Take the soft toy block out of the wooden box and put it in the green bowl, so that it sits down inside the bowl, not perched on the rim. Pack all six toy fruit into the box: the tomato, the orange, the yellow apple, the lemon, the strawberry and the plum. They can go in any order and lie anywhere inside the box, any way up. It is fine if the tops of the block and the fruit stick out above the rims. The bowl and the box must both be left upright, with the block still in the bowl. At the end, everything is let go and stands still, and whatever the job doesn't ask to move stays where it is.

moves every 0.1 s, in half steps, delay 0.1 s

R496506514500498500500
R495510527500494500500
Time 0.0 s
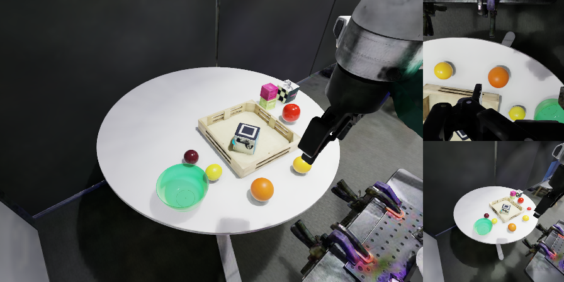C545 R551577321503600507421506439088e649477258

R486526569498486501500
R479540609497480499500
R472558648495474498500
R464570670492470496500
R457578679492466496500
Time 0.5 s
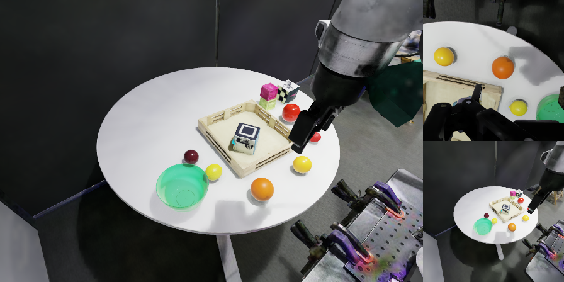C545 R549584337501600507428506430088e639474268

R452584682492466496500
R449588681492464496500
R449592681492464496500
R451596679493464498500
R451600679493466498500
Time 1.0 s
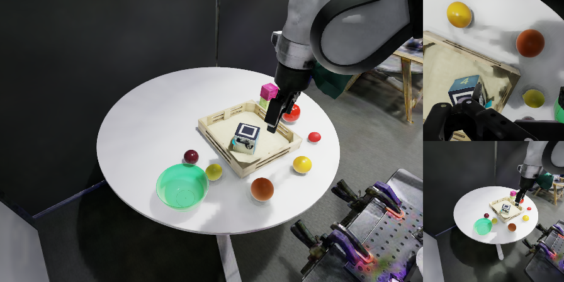C545 R544597364500600504443503418088e620472292

R453610674496466499500
R454618669496468499500
R458622646497472499500
R464622625498476501500
R472602588500482500500
